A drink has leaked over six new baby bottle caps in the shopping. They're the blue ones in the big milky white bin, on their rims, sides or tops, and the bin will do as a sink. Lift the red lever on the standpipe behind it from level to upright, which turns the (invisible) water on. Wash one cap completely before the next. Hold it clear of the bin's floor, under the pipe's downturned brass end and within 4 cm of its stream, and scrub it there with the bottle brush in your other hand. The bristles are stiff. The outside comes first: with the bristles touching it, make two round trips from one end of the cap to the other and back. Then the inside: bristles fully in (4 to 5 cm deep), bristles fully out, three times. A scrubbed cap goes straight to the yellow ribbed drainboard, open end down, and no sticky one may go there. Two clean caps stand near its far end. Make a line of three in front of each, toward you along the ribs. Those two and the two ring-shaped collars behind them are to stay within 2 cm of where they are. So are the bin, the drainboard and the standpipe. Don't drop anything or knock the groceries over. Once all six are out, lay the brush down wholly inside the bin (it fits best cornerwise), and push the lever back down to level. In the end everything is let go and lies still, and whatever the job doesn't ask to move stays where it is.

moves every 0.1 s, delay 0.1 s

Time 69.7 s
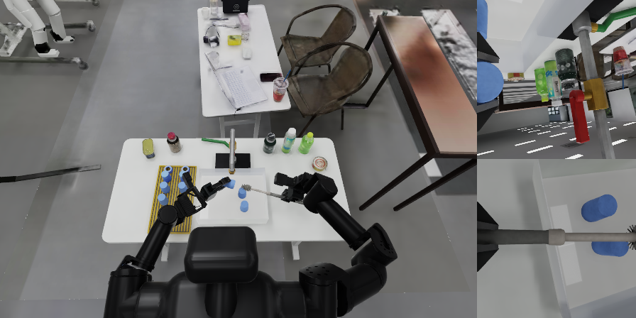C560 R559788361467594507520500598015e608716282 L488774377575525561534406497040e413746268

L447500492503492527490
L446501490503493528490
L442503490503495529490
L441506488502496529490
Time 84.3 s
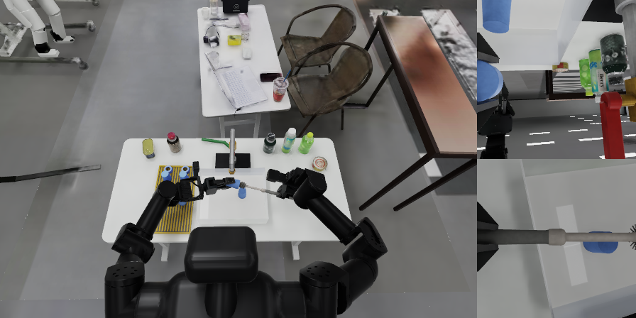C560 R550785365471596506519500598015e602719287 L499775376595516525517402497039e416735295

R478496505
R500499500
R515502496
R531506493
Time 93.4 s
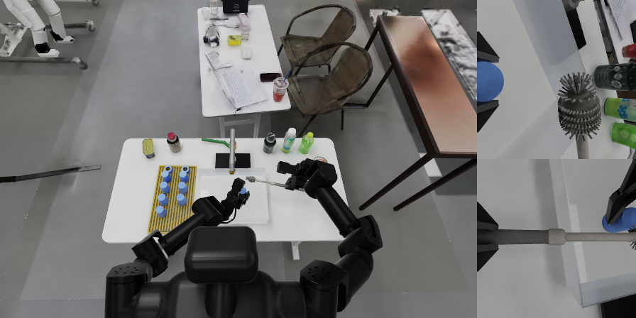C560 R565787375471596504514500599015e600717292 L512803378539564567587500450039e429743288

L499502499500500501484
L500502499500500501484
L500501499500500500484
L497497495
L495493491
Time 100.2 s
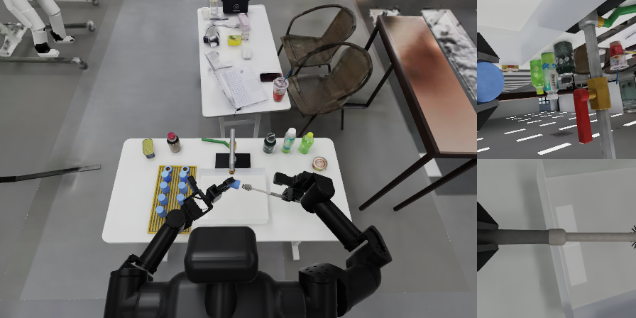C560 R560787362471595506521500598015e604720282 L499775377576511563517402497039e417748270

R466493505
R460491509
R468493508
R478495506
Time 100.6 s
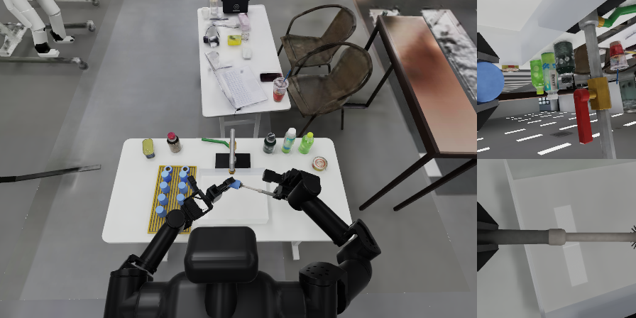C560 R546785364471595506522501598015e600723286 L499775377577511563517402497039e417748270

R500499500
R516502495
R531506492
R537508491
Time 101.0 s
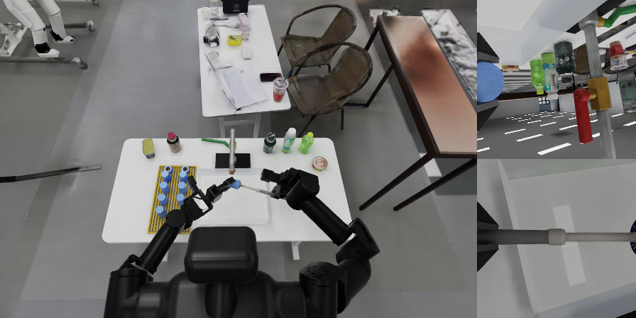C560 R550785363471595506521500598015e601722286 L499775377577511563517402497039e417748270

R531507492
R523505494
R501501499
R486498504
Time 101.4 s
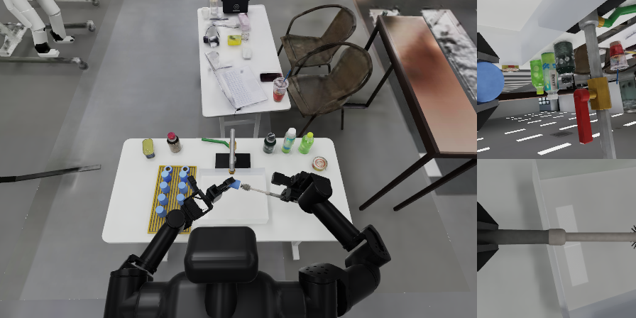C560 R559787361471596506522500598015e604721283 L499775377577511563517402497039e417748270

R469494508
R461492510
R468493508
R478495505
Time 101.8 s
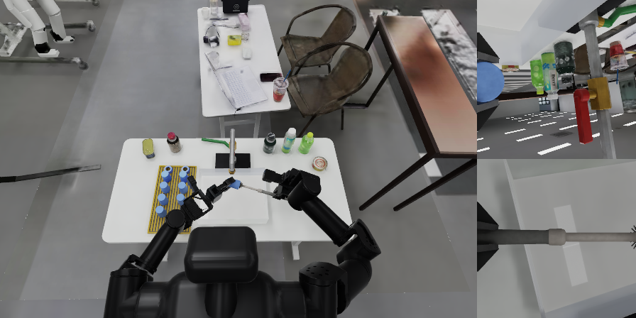C560 R546785364471595506522501598015e600723286 L499775377577511563517402497039e417748270

R500499500
R515502495
R531506492
R537508490
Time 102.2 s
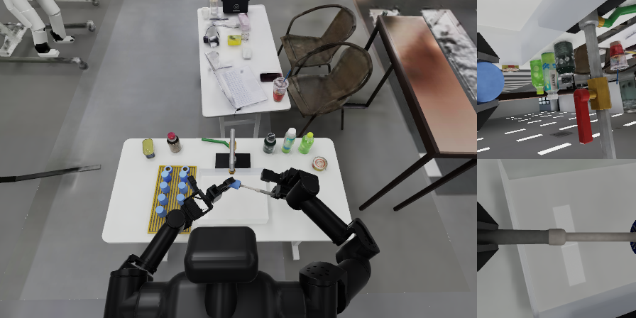C560 R550785363471595506521500598015e601722286 L499775377577511563517402497039e417748270

R531507492
R523505494
R501501500
R486498504
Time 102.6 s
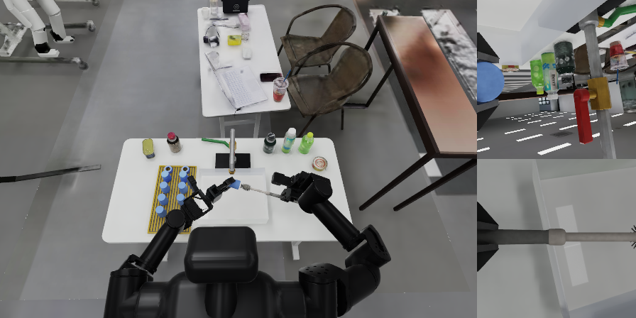C560 R559787361471596506522500598015e604721283 L499775377577511563517402497039e417748270

R469494508
R462492510
R467493508
R478495505
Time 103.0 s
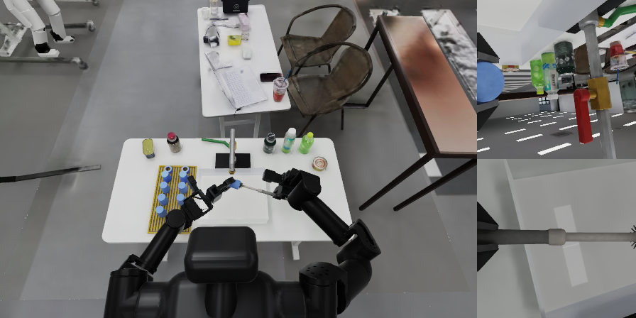C560 R546785364471596506522501598015e600723286 L499775377577511563517402497039e417748270

R500499500
R515502495
R531506492e514499482
R537507490e516497479
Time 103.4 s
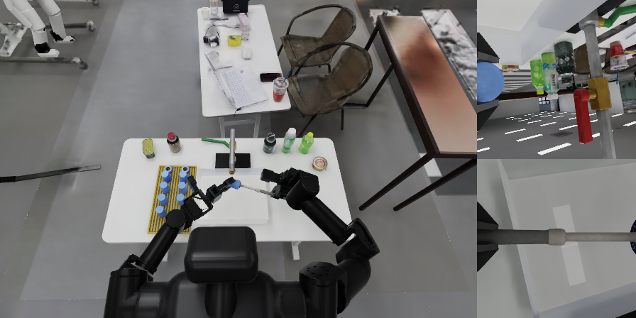C560 R550785363471595506520500598015e600722285 L499775377577511563517402497039e417748270

R531508492
R522506494
R510503497
R505501499
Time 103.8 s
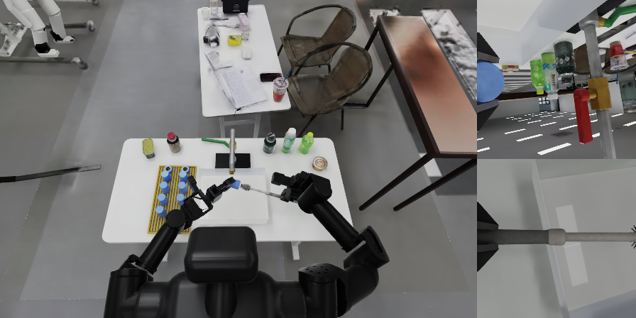C560 R559787361471596506521500598015e604721281 L499775377577511563517402497039e416747270

hold
hold
L484498497501499505490
L469497495503498511490
L453499489505497520490
